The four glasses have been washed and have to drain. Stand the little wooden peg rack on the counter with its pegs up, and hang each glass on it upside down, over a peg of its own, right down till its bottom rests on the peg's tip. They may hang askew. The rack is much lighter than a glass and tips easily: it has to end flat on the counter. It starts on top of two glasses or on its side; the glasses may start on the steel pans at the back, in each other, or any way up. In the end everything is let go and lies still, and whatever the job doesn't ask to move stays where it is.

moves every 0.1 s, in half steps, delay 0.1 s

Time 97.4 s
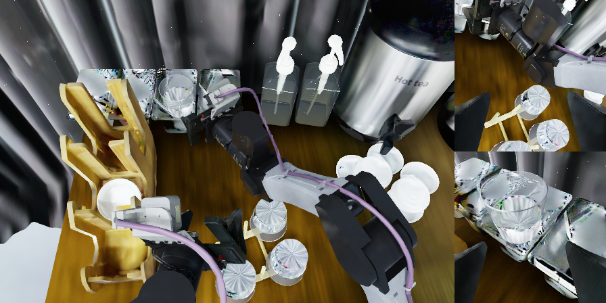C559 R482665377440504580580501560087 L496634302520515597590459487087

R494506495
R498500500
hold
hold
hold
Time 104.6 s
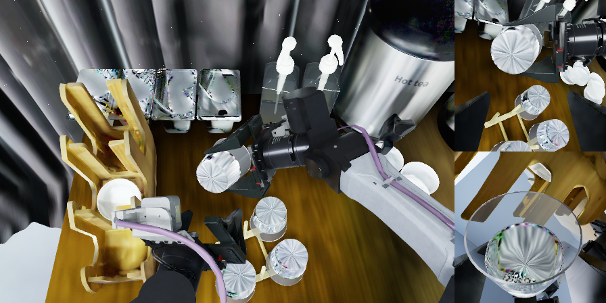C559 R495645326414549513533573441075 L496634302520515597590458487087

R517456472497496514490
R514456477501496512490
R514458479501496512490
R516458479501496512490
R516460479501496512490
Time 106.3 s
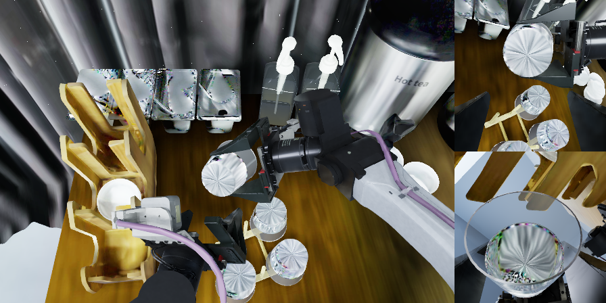C559 R497639322411544510529573439075 L495634302520515597590458488087

L513506556496510496500
L523510569496514498500
L533508572496514500500
L539496570500514498500
L535484558502512498500
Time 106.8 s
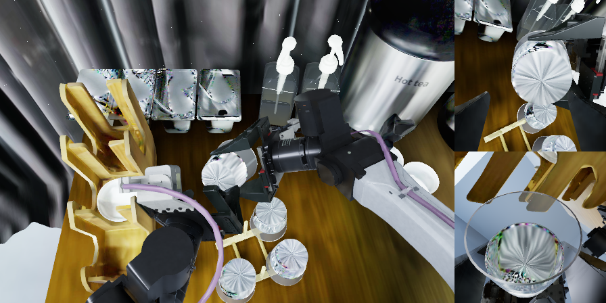C559 R497639322411544511529574439075 L496638315522518596589456488087

L526484547504508500500
L517480528504506500500
L512480517
L509478511
L507478511
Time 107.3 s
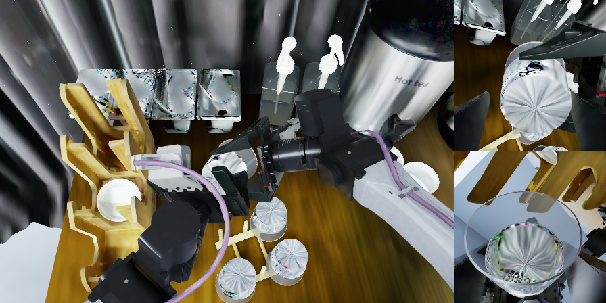C559 R497640323411544511529574439075 L499639321525518595588455486087

L507478509
L507478509
L505482507504500500460
L504490504502500500460
L502498502502500502460
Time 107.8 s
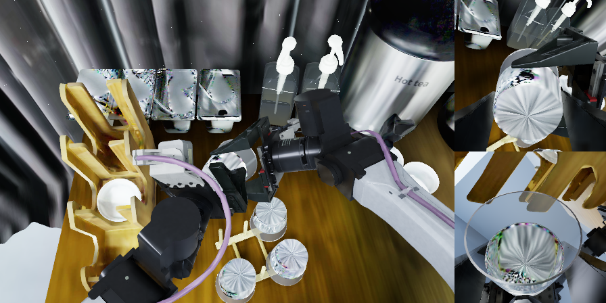C559 R497639323411544511529574439075 L500637322526517595588455484071

L500498502502500502460
L500498500502500502460
R500500500500498500514
R500500500500500500514
R500498500500498500512
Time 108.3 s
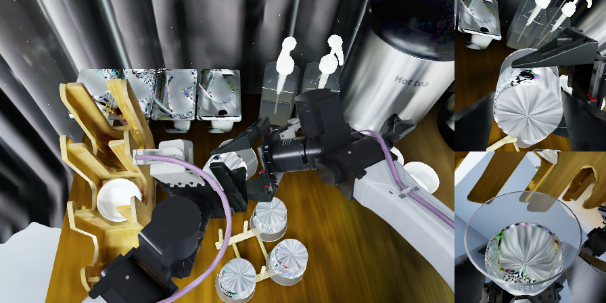C559 R497639322411544511529574439081 L500637322526517595588456484071

R500502504 L500492498
R499506506 L498490498
R499504508 L500490498501498494490
R499504508 L500490498501498494490
R520494506 L498490498501498494490
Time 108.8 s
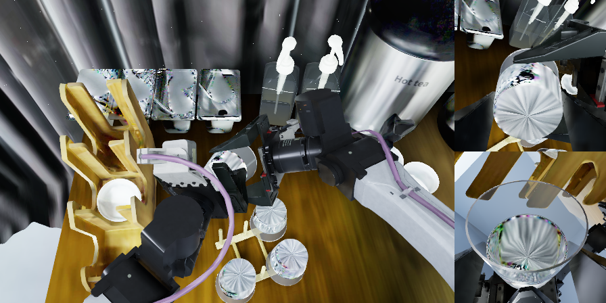C559 R497639322410543509529573439087 L500638322526518595589458483071

R538484504 L498490500
R562472500 L498490500
R573454495508500505500 L498490498
R563450492511498507500 L498492498
R565464494511496507500 L498496496498502502490
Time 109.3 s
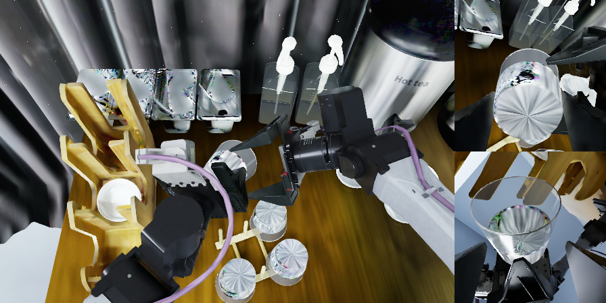C559 R508637322412546511529570435087 L500638322525517595589456484071

R571484495510494505500 L499504494491506507490
R566494499508494505500 L501506494491508509490
R566504502512492505500 L505508492489512511490
R566512506512492505500 L503512490484514515490
R571524511512492505500 L503516490482516518490
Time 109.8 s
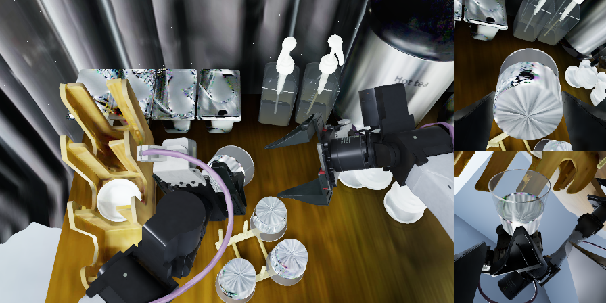C559 R522636321412546511528570435087 L499640320526526593591460486071

R569532515510492505500 L505520488478520524490
R565538516510492505500 L507528487473524528490
R541526514510492505500 L509538489469526531490
R517512510512494505500 L511546489467528531490
R502502504508494505500 L511548487467530531490
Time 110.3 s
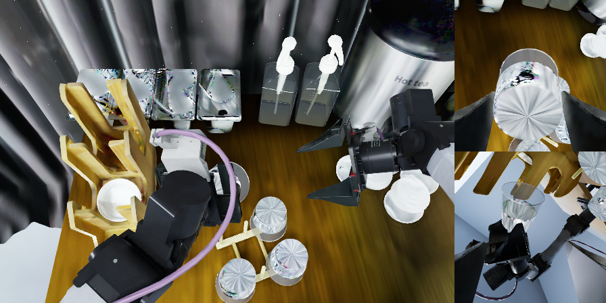C559 R535642323411545511529572436087 L498643316528548583595472484071

R500500504504496504500 L509546487467530531490
R500500504 L509546487467530531490
R499500506 L507546487467528531490
R500502504 L507548487467528531490
R502504504 L505548486469528529490
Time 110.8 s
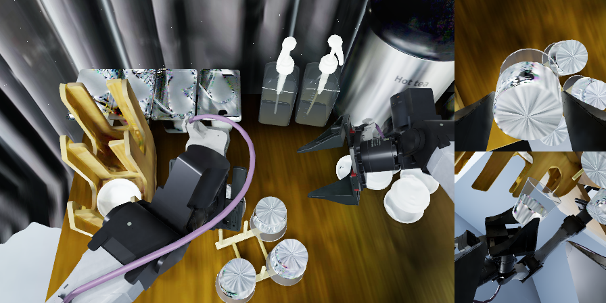C559 R535641324411544511529574440087 L497650311527572564596487475071

L505540492476522522490
L505536492478520518490
L503534492480518518490
L503536490478518518490
L503538490478516516490
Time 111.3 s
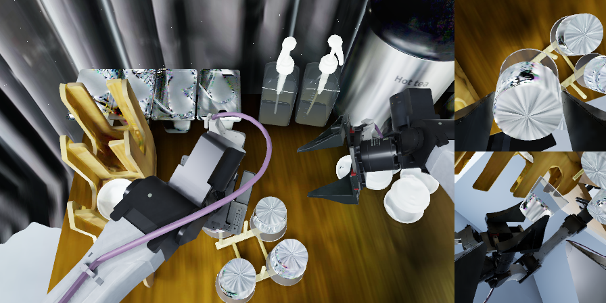C559 R535642324410543510529574439087 L497654309522583551594496467071

L503538490478518516490
L503538488478518516490
L503534490481516514490
L505530492485512511490
L505526494489510507490
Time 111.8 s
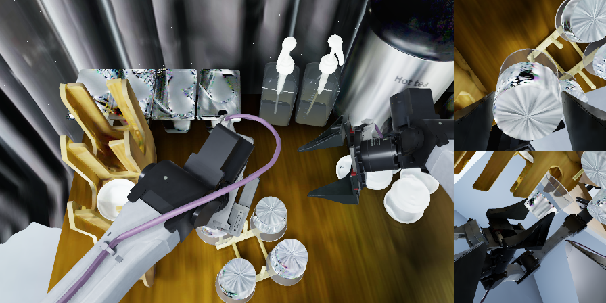C559 R536642324410543510529574439087 L496656308517589542592500462071

L503524494491508505490
L503524492489508505490
L503524492489506505490
L503522494492506503490
L502514496496504502490
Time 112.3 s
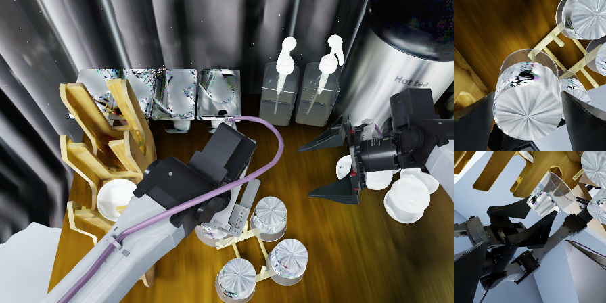C559 R536642324410543510529574439087 L496658308516591539592501460071

L500506496
L498506498
L498506498
L498506498
L498506498
L498506498
L498506498
L498506498
L498506498
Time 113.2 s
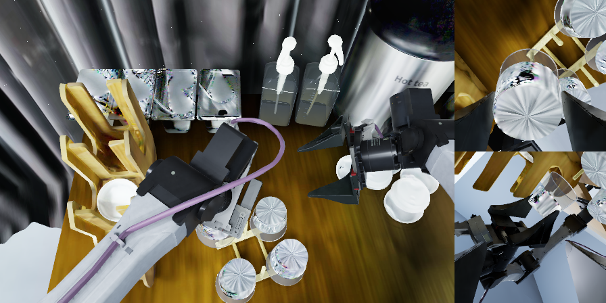C559 R536642324410543510529574439087 L496659308517591538591501458071

L498504498
hold
hold
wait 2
L500512498
L500524496498500502490
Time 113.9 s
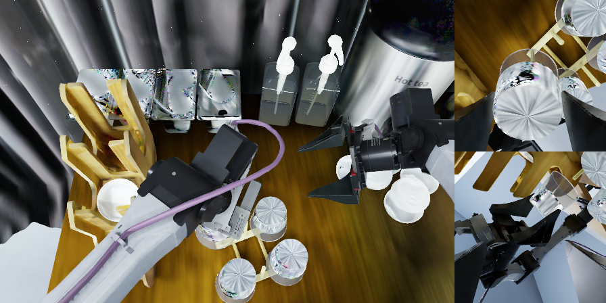C559 R536642324410543510529574439087 L496660308517591538591501458071

L499544492
L499558492
L501564492
L503554492
L506540497
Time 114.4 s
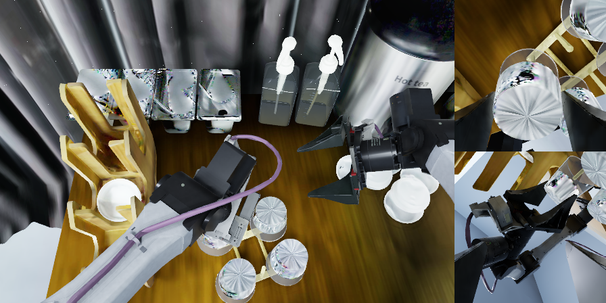C559 R536642324410543510529574439087 L496672307515592536591501458071

L506522497
L508522497
L510522499
L510528499
L508528497
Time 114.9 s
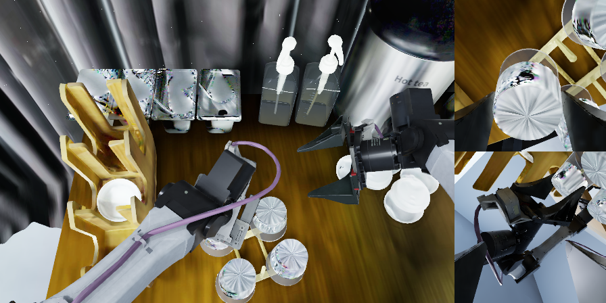C559 R536642324410543510529574439087 L497677308517591538591501458071

L508524499
L506518497
L506516499
L506518499
L508520499
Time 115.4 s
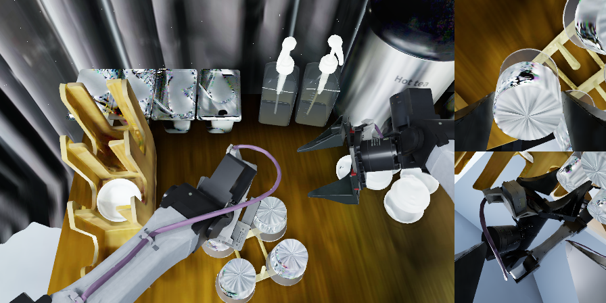C559 R536642324410543510529574439087 L498681309516591537591501458071

L506516497
L505512494
L504506496
L504506496
L504504496
L504504496
L504506496
L504504496
L502504496
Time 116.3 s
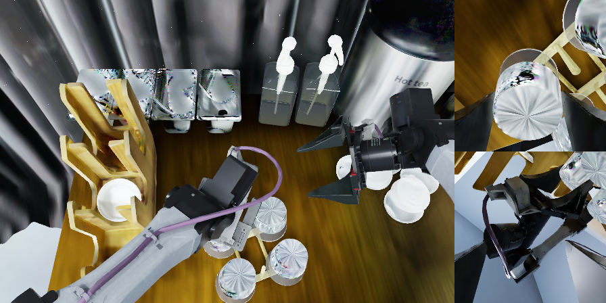C559 R536642324410543510529574439087 L498682308516591537591501458071

L502504498
L500504498
L500504498
L500504498
L500504498
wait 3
L500502498500500502517
L500502498500500502517
L500502500500500502514
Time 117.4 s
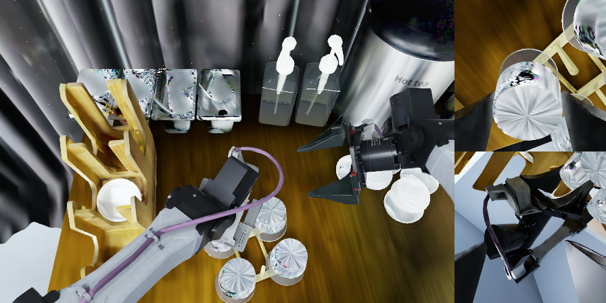C559 R536642324410543510529574439087 L499683308515592536591502458086

L496494504
L496492504
L496492504
L496480502
L496468502
L498438502
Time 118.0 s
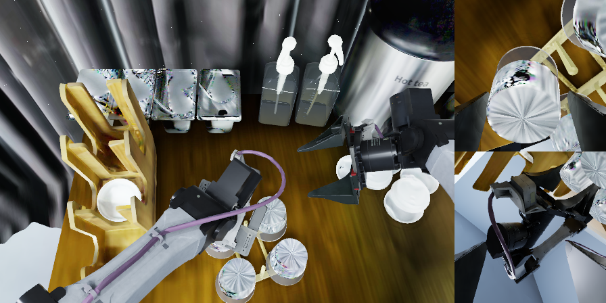C559 R536642324410543510529574439087 L498684306514593534591502458087

L503408508509500495500
L498378520511500491500
L487362525513500491500
L472356535515500489500
L455358546515500489500
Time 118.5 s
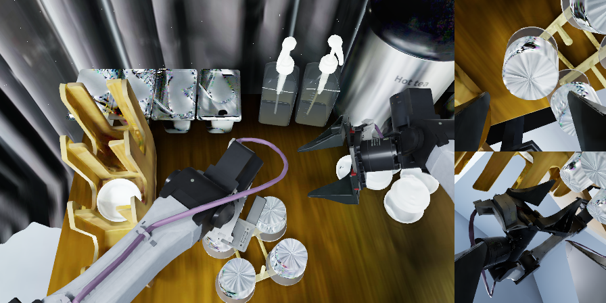C559 R536642324410543510529574439087 L495667306511594532591503459087

L455378544513502491500
L464396541511506493500
L481438526509508495500
L494472520506508497500
L499494510502506498500
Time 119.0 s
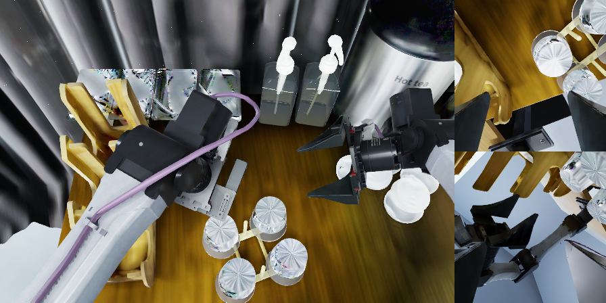C559 R536642324410543510529574439087 L488649312514592537592502460087

L499496508
L499496508
L499496510
L499496508
L501496508
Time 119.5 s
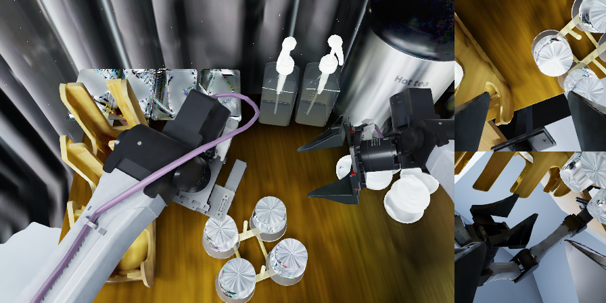C559 R536642324410543510529574439087 L488649312515592536591502458087

L501494506
L502494504
L502498502
hold
hold
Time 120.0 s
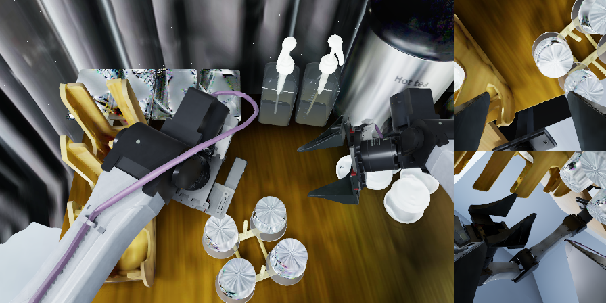C559 R536642324410543510529574439087 L488649313516592537591502458087

hold
hold
hold
hold
hold
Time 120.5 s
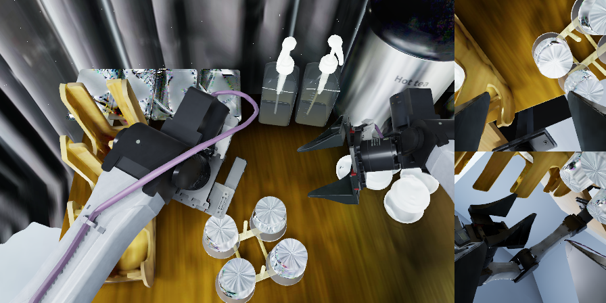C559 R536642324410543510529574439087 L488649313516592537591502458087

hold
hold
hold
hold
hold
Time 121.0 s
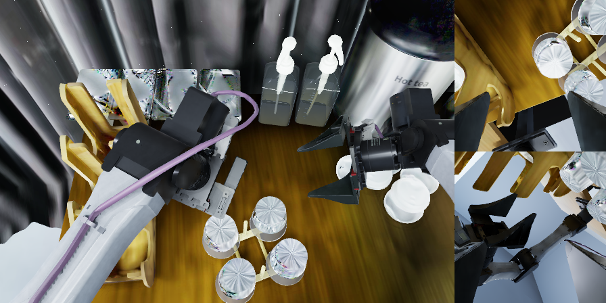C559 R536642324410543510529574439087 L488649313516592537591502458087

hold
hold
hold
hold
hold
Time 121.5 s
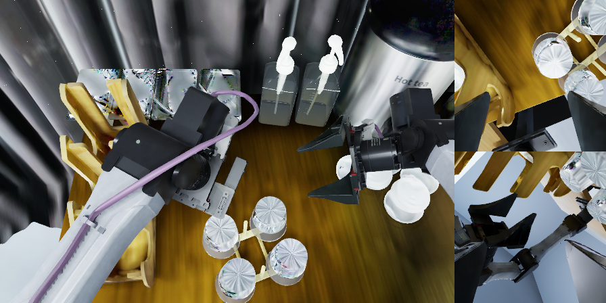C559 R536642324410543510529574439087 L488649313516592537591502458087

done
